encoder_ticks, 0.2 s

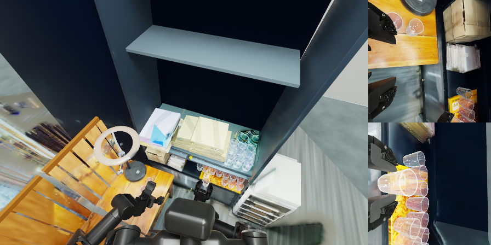R joints -19 -18 72 -71 -44 -26 -71, 462 -136 78, 88 -34 -34, -36 -93 0, 45. L joints 11 53 -13 -132 65 54 27, 352 203 152, 53 -24 -81, -41 -91 0, 69. Camera -48 33 1397, 63 0 -78, 2 -100 2
1832,1841,2866,1241,1545,1753,1242,45,2172,2656,1897,541,2793,2664,2358,69

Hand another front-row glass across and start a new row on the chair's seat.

1831,1814,2908,1172,1565,1789,1265,34,1990,2588,1770,563,2766,2774,2327,69
